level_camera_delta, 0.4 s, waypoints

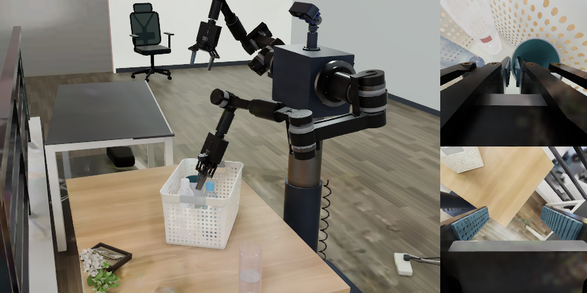R -93 441 2273, -26 96 -10, -85 -18 50, 84. L -84 798 1751, -39 91 -17, -50 -5 86, 8. Camera 959, 0 34 94, 100 0 0

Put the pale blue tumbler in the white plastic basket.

R500500500500500500500 L501549501500500500494
